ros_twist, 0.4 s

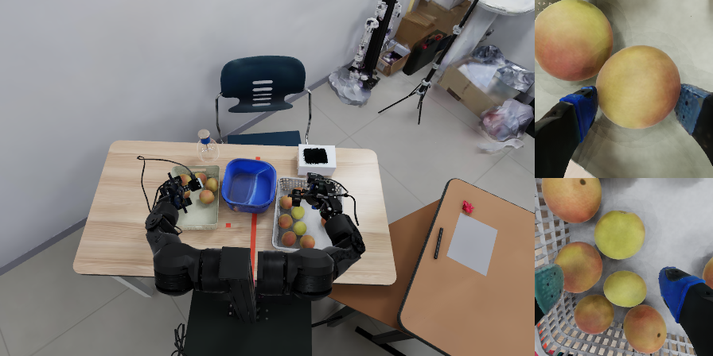R 344 -187 105, 15 21 -97, -1 -98 -21, 64. L 407 296 39, 44 8 -89, -79 -45 -43, 53. Camera -185 -45 1231, 49 0 -87, 3 -100 2

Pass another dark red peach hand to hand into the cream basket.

right_twist: {linear: {x: 0.003, y: -0.001, z: -0.028}, angular: {x: -0.02, y: 0.00, z: -0.01}}
right_gripper: {position: 0.064}
left_twist: {linear: {x: 0.000, y: 0.001, z: 0.000}, angular: {x: 0.00, y: 0.00, z: 0.00}}
left_gripper: {position: 0.066}
